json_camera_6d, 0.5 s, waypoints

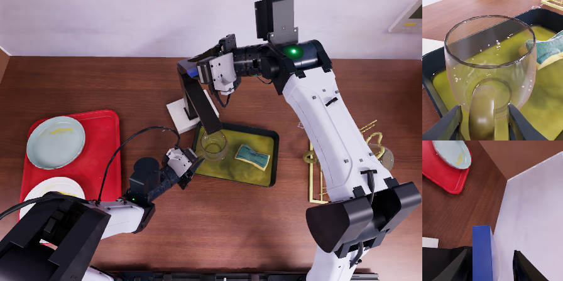R -34 -161 494, -91 -3 41, -21 -83 -51, 29. L -42 48 668, 68 -46 56, 66 72 -22, 36. Camera 707, 0 -36 -93
{"right": {"position": [-0.034, -0.161, 0.494], "rotation": [-0.358, 0.550, -0.755, -0.205, -0.835, -0.511], "gripper": 0.029}, "left": {"position": [-0.042, 0.048, 0.668], "rotation": [0.304, -0.522, -0.797, 0.662, 0.717, -0.217], "gripper": 0.036}}

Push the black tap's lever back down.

{"right": {"position": [-0.030, -0.154, 0.480], "rotation": [-0.345, 0.561, -0.752, -0.202, -0.827, -0.524], "gripper": 0.028}, "left": {"position": [-0.042, 0.048, 0.668], "rotation": [0.307, -0.526, -0.793, 0.659, 0.719, -0.222], "gripper": 0.036}}
